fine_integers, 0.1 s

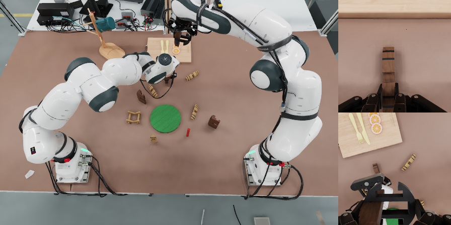R 530 -77 367, 1 0 -100, -25 -97 -1, 83. L 526 14 18, 34 0 -94, 2 -100 0, 21. Camera -281 -27 1123, 44 2 -90, 2 -100 -1
53047,-7674,36689,-31118,3974,-83,8347,52575,1366,1795,30920,327,5486,2079

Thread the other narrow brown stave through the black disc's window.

52285,-8041,38050,-30781,6140,-75,4378,52570,1381,1793,30935,331,5475,496
